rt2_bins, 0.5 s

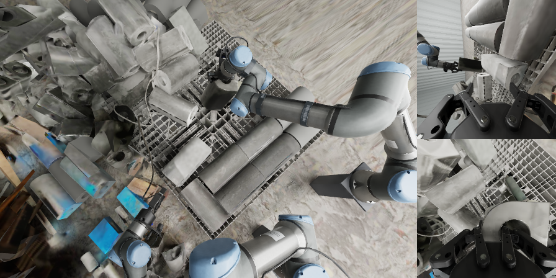R 848 -26 258, 32 11 -94, -51 -82 -27, 41. L 553 510 228, 33 -82 -46, -17 43 -89, 88. Camera 458 331 1204, 17 -14 -97, -61 -79 1

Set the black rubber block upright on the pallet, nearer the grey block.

0 121 118 131 137 122 128 247 128 128 128 128 128 128 0
